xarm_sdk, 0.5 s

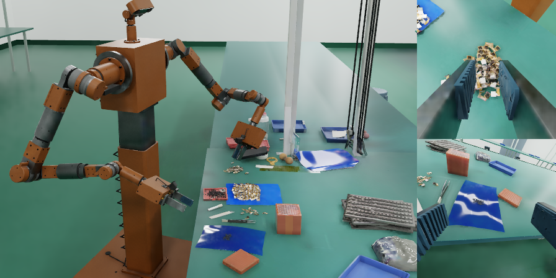R 385 -379 116, 93 1 -36, 12 -95 28, 88. L 392 228 65, -30 -50 -81, -86 52 -1, 23. Camera 943 -1679 875, -32 88 -34, 94 34 0
right.set_servo_cartesian([385.0, -378.9, 116.4, 142.0, -62.9, 42.2])
right.set_gripper_position(850)
left.set_servo_cartesian([391.9, 228.5, 65.0, -179.6, -35.7, -121.4])
left.set_gripper_position(218)

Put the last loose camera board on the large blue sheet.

left.set_servo_cartesian([386.4, 248.8, 36.4, -180.1, -35.3, -121.0])
